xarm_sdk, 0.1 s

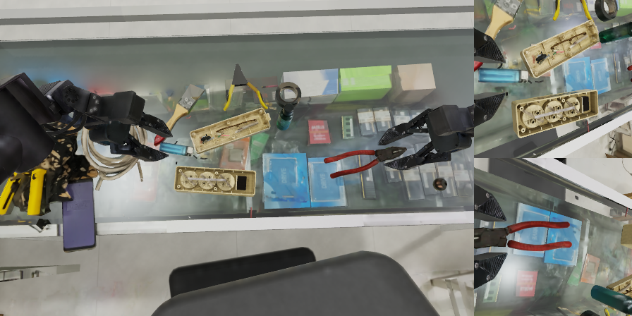R 312 -340 24, -4 57 -82, 100 7 0, 41. L 394 139 44, -18 -55 -82, -96 29 1, 39. Camera 155 13 867, 22 -3 -97, -14 -99 0
right.set_servo_cartesian([311.9, -340.4, 24.1, -179.8, -35.1, 93.8])
right.set_gripper_position(338)
left.set_servo_cartesian([394.0, 139.1, 43.6, 179.4, -35.1, -106.7])
left.set_gripper_position(320)

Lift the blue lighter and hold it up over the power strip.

right.set_servo_cartesian([312.4, -346.3, 44.6, -180.1, -34.9, 93.7])
right.set_gripper_position(354)
left.set_servo_cartesian([394.9, 136.6, 35.9, 179.3, -35.2, -107.4])
left.set_gripper_position(303)
